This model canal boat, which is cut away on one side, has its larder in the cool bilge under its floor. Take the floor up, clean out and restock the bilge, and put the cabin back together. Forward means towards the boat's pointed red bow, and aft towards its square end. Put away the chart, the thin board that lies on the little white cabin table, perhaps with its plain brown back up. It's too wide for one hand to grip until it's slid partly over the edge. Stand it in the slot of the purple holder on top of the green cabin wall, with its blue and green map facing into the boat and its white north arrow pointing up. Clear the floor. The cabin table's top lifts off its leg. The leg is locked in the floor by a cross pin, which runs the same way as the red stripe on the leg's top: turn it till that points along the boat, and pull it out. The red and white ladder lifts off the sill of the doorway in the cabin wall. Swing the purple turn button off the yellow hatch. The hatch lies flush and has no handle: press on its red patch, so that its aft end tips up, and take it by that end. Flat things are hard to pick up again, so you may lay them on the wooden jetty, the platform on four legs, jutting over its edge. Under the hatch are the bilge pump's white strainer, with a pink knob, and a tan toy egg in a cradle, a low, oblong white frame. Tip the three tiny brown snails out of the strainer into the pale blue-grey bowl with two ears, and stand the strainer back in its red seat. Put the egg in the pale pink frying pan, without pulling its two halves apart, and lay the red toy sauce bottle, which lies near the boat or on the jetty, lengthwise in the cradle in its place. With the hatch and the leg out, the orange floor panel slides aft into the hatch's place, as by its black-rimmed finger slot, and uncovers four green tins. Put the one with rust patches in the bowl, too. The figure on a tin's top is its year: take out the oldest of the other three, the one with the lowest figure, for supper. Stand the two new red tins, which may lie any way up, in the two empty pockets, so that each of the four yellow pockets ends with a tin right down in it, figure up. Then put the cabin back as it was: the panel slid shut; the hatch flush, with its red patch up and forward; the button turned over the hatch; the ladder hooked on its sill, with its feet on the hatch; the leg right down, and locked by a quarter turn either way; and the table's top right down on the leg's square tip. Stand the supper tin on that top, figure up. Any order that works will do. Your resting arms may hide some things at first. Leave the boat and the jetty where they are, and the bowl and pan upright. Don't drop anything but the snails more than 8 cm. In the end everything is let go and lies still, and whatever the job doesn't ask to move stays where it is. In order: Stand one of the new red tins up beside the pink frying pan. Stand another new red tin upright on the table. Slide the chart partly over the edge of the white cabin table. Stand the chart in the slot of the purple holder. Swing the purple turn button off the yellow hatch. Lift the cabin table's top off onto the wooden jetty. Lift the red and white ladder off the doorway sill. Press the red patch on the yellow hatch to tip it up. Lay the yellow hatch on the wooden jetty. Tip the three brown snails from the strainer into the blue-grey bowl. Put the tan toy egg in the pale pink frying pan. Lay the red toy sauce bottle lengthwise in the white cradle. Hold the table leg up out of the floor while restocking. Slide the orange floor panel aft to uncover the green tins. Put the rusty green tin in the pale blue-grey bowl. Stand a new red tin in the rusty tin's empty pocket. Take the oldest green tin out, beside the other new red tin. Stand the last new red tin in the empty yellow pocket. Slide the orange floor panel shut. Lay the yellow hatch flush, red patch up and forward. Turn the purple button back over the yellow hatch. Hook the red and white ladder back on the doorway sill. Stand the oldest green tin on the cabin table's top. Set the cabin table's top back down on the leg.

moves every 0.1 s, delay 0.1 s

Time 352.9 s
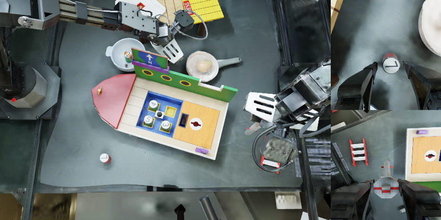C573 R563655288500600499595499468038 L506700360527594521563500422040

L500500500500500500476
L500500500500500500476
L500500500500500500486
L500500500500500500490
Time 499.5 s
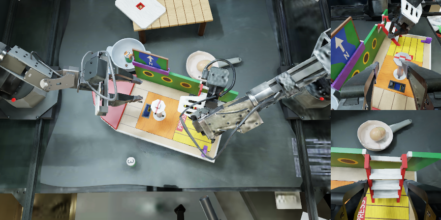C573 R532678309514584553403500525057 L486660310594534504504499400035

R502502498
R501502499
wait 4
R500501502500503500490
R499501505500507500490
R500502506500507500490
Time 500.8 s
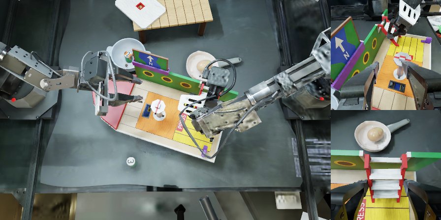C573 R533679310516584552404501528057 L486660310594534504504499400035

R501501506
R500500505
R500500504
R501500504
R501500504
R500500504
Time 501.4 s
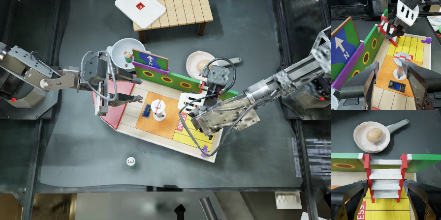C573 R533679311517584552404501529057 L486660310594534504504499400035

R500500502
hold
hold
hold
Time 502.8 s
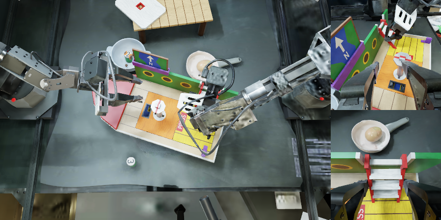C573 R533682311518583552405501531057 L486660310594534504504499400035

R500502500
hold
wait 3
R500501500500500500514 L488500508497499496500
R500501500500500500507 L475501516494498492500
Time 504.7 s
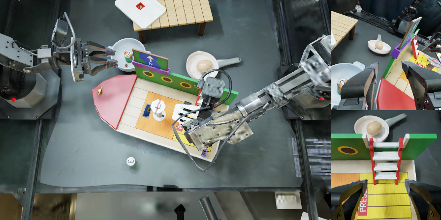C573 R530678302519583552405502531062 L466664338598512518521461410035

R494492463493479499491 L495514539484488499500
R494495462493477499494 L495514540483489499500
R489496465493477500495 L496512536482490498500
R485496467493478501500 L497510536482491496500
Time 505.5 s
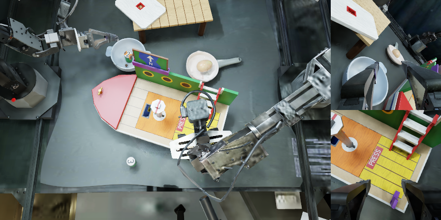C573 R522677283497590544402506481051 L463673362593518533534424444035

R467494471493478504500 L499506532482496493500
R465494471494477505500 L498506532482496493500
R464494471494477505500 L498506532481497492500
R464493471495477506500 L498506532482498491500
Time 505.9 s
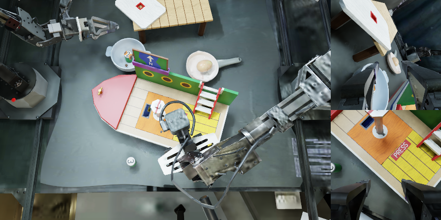C573 R511677275485592535410503456051 L462676373593518533529410467035

R463494473496477506500 L498506531482500491500
R463495474497477506500 L498506531482501491500
R461498477498477506500 L498506532483502491500
R459500480498478506500 L497506532483503490500
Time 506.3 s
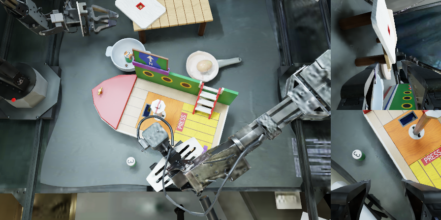C573 R500679267473593527426498432051 L461679383594516529519402491035

R459508489500481505500 L498502522490502493500
R462512497501484505500 L499499511497501497500
R466511500501487504500 L500497503
R475503499500491504500 L501497502
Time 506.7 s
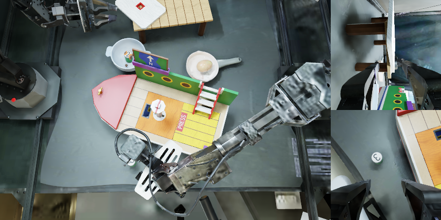C573 R489685264466592522443498418051 L460681389596513525513401503035

R480500499500493503500 L500497502
R483499498499494504500 L500497502
R484500499499495503500 L500497501
R485498499499496503500 L500497501
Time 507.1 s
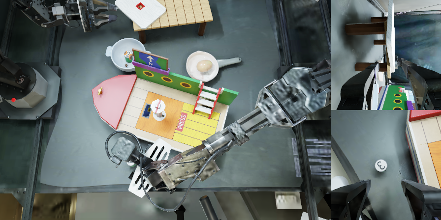C573 R483691266464591520450500414051 L460681389596513524513401502035

R487496499500496503500 L500497501
R488494498499496503500 L500497501
R488492497499496504500 L500497501
R488492497499497504500 L500498501
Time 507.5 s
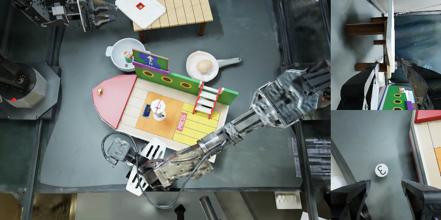C573 R481694267464591520453501412051 L460681389596513525513401502035

R488493498499497503500
R490491498499497503500
R491488497499498503500
R492486496498498504500
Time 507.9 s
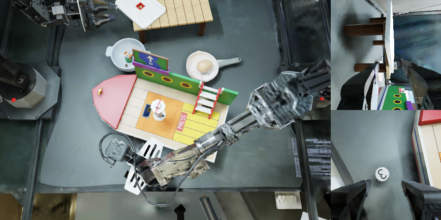C573 R479696267464591520455502411051 L461680390596512525512401502035

R494487496498499503500
R495486495498499504500
R495486496499499503500
R495487497499499503500
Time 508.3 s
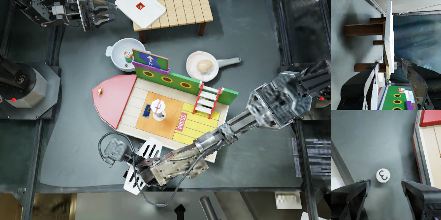C573 R478696267463591520455501411051 L461680390596512525512401502035

R497488498
R498491498
R498491498
R498491498
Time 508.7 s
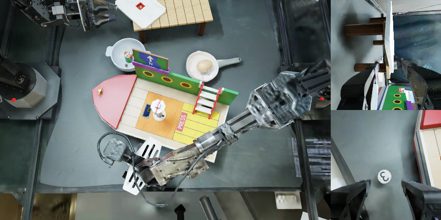C573 R478695267462590519455500411051 L461680390596512525512401502035

R499493498
R499496499
hold
hold
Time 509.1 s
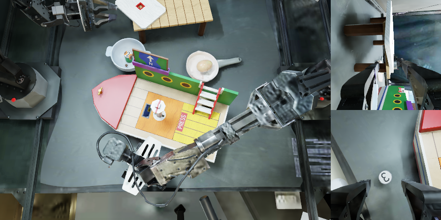C573 R477693267461590519455500411051 L461680390596512525512401502035

hold
R499508500 L507501501
R498514501 L512502502
R498517502 L514503502
R500520503 L514504500
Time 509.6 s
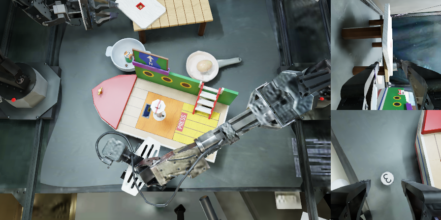C573 R476693266459590518456498410051 L462679391596511526512401501035

R501524504 L512506501
R502528504501501497500 L510507500
R503530506502501496500 L510507500
R504529506502501496500 L508506499
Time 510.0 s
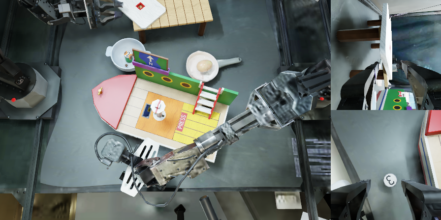C573 R475693265457589517457496410051 L466679392596511526511401500035

R503529507502501496500 L508506499
R502529506502501496500 L508506500
R502528507502502496500 L508506499
R502524506501501496500 L505506498
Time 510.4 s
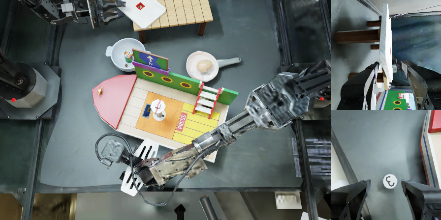C573 R475697266458589517457497410051 L468679392596511526511401500035

R502518505501501497500 L503506498
R503518504501501497500 L502506498
R503518504501501497500 L502506498
R503518504501501497500 L502506497
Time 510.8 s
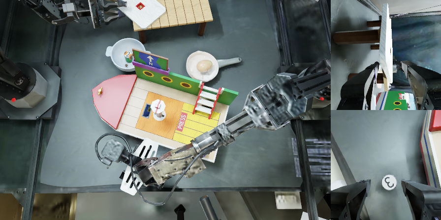C573 R475698266459590517457497410051 L469680393596511526512401500035

R502514503 L502504498
R501508503 L501503499
R500504502
hold
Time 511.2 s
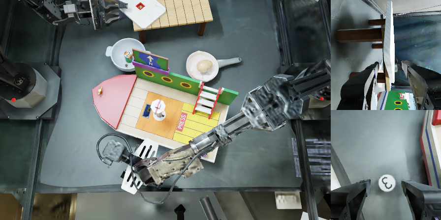C573 R475702267461590518456499410051 L469681392596512525512401502035

hold
hold
hold
R500499500500500501466 L500500500500500499465
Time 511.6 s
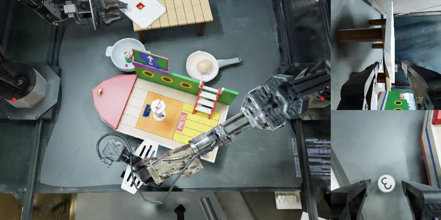C573 R475702267461590518456499410051 L469681392596512525512401502035

R501499499500500500466 L500500500500500499465
R501500500500500500479 L500499500500499500479
R501499500501500500490 L500500500500499500494
R501500500501500500490 L499499500501500500494
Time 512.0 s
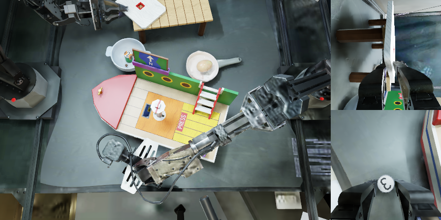C573 R475702267461590518456499410027 L469681392596512525511401502007

R501499499500500500490 L499500499501500500494
hold
hold
hold
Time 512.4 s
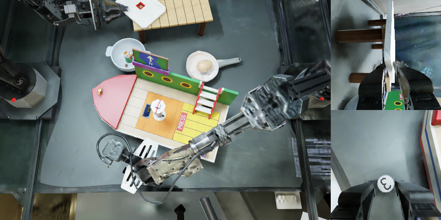C573 R475702267461590518456499410027 L469681392596511525511401501006

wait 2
R501486500 L500487499
R500472500 L500474499
R504457500 L496456493504497496494
R505442501 L493446485508494493494
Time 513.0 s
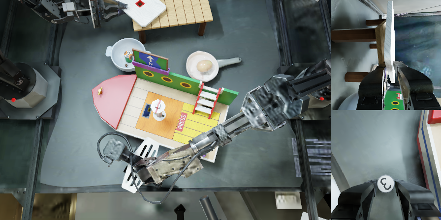C573 R476701268464591520455501411027 L469676392596511526511401501006

R516435504498500504490 L491441477512492489494
R529438508499500505490 L491440473514491487494
R536455509499500503490 L491447475513492487494
R538469508 L491453478511493488494
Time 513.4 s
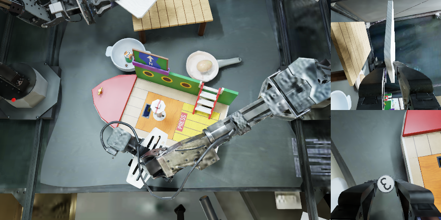C573 R483683271462590520454499411027 L466657384594496535500401487006

R539481508 L491459481510494488494
R539487510501499501490 L493464477508495488494
R538491509501498500490 L494469472506496489494
R538495509 L495471468505497489494
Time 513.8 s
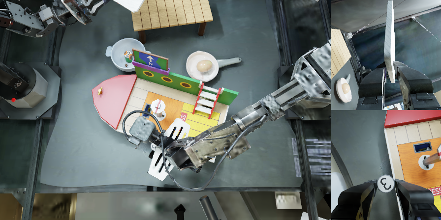C573 R496677276462590520453500412027 L463643376589479540489404474006

R526495506 L497480478503498492494
R526497506 L498487476500500493494
R531498508 L498491471499502494494
R537498509 L500490460498504493494
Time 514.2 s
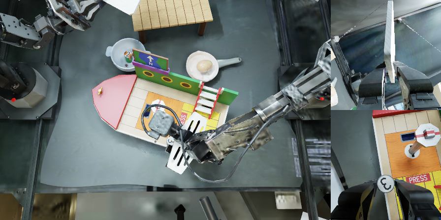C573 R507677280462590520454500411027 L462636366586469540480407470006

R527498505 L501493471499503495494
R525500505 L501496471497504496494
R527501507 L500498470496504497494
R531502508500498500490 L502498459495507496494
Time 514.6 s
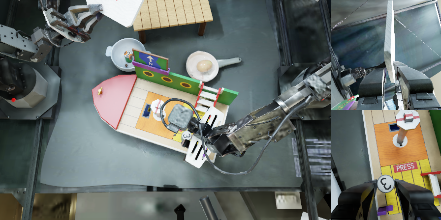C573 R517676283462590519454499411027 L462634354585464537473408473006

R522501505 L503499469496506497494
R512502501 L502499470496507499494
R504503499 L501499470495506499494
R502502499 L503499459494509499494
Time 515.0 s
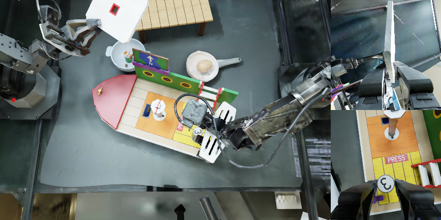C573 R524676285461590519455499411027 L462632343587462533468408479006

R501503498 L503500467495508500494
R501502498 L503499469495507501494
R501502498 L503497467493506501494
R501502498 L505496457492509502494
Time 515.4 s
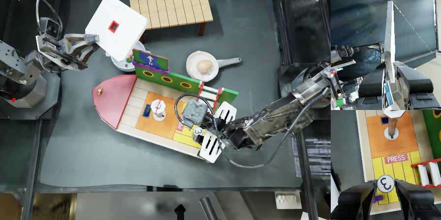C573 R524676285461590519455499411027 L462633331589464528466407488006

R500502499 L505495465494507501494
R500502499 L506496468493504503494
R500503500 L507498465492502505494
R500503500 L508499454491504506494
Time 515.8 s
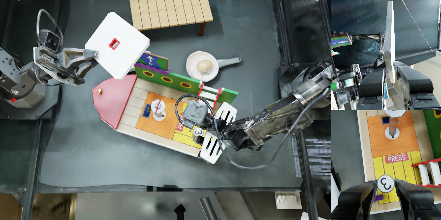C573 R524676285461590518455499411027 L463632320592469524469405498006

R500502500 L506499464494503505494
L510503468495498507494
L515508467496494510494
L515510464496494511494
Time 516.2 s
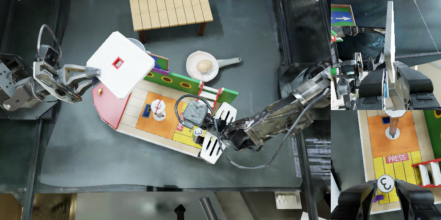C573 R524676285461590518455499411027 L466633309594479527477403505006

L518514466497492511494
L522518468498488512494
L526523471498485513494
L526525473497485512494
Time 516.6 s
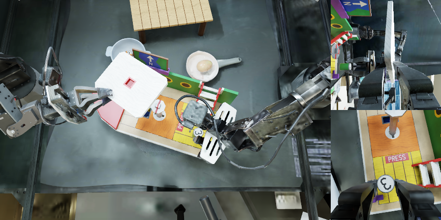C573 R524676285461590519455499411027 L472640299592495539492400506006

L518516482497490507494
L519517487498490506494
L524522489498487507494
L524520491498488506494
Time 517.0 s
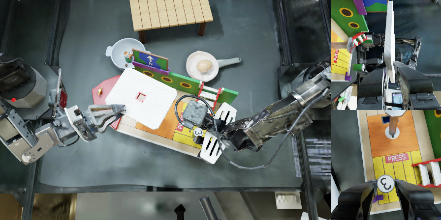C573 R524676285461590519455499411027 L478648293585507552503400508006

L522521497500490504494
L519520502501493503494
L518519504502494502494
L516515504502495501494
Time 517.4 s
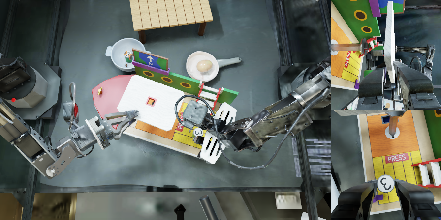C573 R524676285461590519455499411027 L484656293578512562509401507006

L514512502501496500494
L510509501
L507507500
L505506499
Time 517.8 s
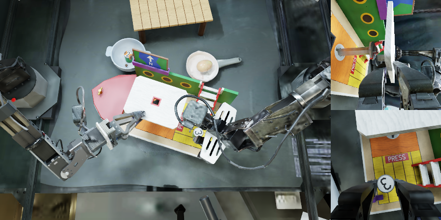C573 R524676285461590519455499411027 L487661295575512565511401505006

L505505500
L505506500
L506506500
L505505500
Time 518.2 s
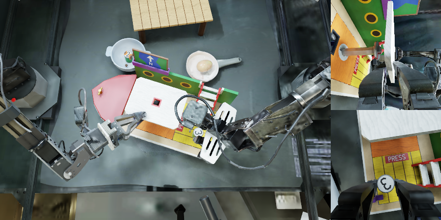C573 R524676285461590519455499411027 L488664295574512566511401506006

L505502500
L504500500
L503500500
L503500500
L503499500
